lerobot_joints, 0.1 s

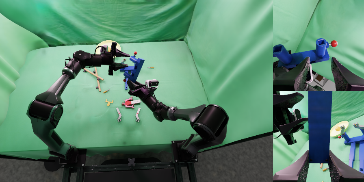R joints 44 90 -27 11 -55 34, 310 -34 199, 80 60 -9, 40 -63 -66, 34. L joints -18 106 -90 -75 60 -27, 386 -8 285, 11 -95 -29, 48 -20 85, 45. Camera -89 -36 883, 45 -2 -89, -3 -100 1
{"right_j1.pos": 43.7, "right_j2.pos": 89.7, "right_j3.pos": -27.4, "right_j4.pos": 10.8, "right_j5.pos": -55.1, "right_j6.pos": 34.5, "right_grip.pos": 34, "left_j1.pos": -17.7, "left_j2.pos": 106.0, "left_j3.pos": -90.0, "left_j4.pos": -75.1, "left_j5.pos": 60.0, "left_j6.pos": -26.6, "left_grip.pos": 45}

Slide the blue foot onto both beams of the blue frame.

{"right_j1.pos": 43.6, "right_j2.pos": 89.7, "right_j3.pos": -27.4, "right_j4.pos": 10.5, "right_j5.pos": -55.2, "right_j6.pos": 34.5, "right_grip.pos": 23, "left_j1.pos": -17.9, "left_j2.pos": 106.1, "left_j3.pos": -90.7, "left_j4.pos": -75.1, "left_j5.pos": 60.0, "left_j6.pos": -26.4, "left_grip.pos": 45}
